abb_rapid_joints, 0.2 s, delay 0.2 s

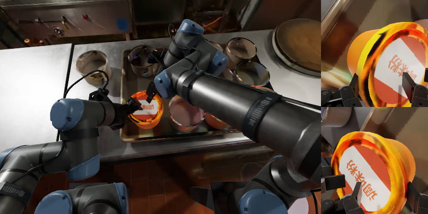R joints -53 -102 -108 -62 124 -7, 403 21 179, -36 42 -83, 57 -61 -55, 63. L joints -83 -59 -148 -42 65 -41, 335 96 173, 36 -39 -85, 57 -62 53, 62. Camera 78 -4 766, 44 0 -90, -1 -100 0
T_ROB_R: MoveAbsJ [-52.9,-101.6,-107.8,-62.4,123.9,-6.8], vmax, fine, tool0;
T_ROB_R: g_MoveTo 62.5;
T_ROB_L: MoveAbsJ [-83.0,-59.2,-148.3,-42.5,64.5,-41.0], vmax, fine, tool0;
T_ROB_L: g_MoveTo 61.6;

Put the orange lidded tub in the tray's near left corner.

T_ROB_R: MoveAbsJ [-52.8,-103.2,-109.6,-59.3,124.2,-6.8], vmax, fine, tool0;
T_ROB_R: g_MoveTo 61.2;
T_ROB_L: MoveAbsJ [-83.0,-62.2,-150.5,-37.0,64.2,-41.0], vmax, fine, tool0;
